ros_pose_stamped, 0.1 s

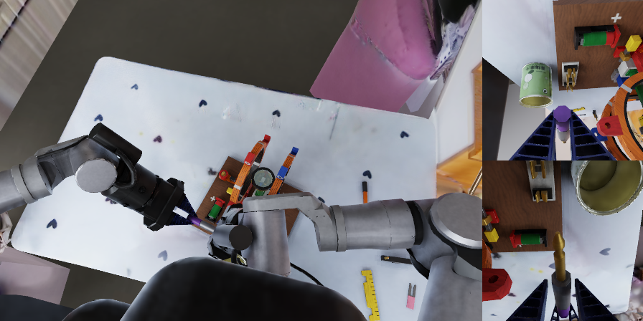R 242 72 162, 7 30 -95, -97 25 0, 30. L 257 138 157, -8 -56 -82, 97 -23 7, 16. Camera 140 -12 915, 36 8 -93, 23 -97 0
right_pose: {position: {x: 0.2418, y: 0.0718, z: 0.1620}, orientation: {x: -0.606, y: 0.780, z: 0.098, w: 0.124}}
right_gripper: {position: 0.0303}
left_pose: {position: {x: 0.2571, y: 0.1381, z: 0.1571}, orientation: {x: 0.756, y: 0.584, z: -0.211, w: 0.208}}
left_gripper: {position: 0.0159}

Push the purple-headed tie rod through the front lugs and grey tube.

right_pose: {position: {x: 0.2449, y: 0.0780, z: 0.1622}, orientation: {x: -0.607, y: 0.781, z: 0.088, w: 0.116}}
right_gripper: {position: 0.0302}
left_pose: {position: {x: 0.2584, y: 0.1379, z: 0.1595}, orientation: {x: 0.761, y: 0.587, z: -0.206, w: 0.185}}
left_gripper: {position: 0.0000}
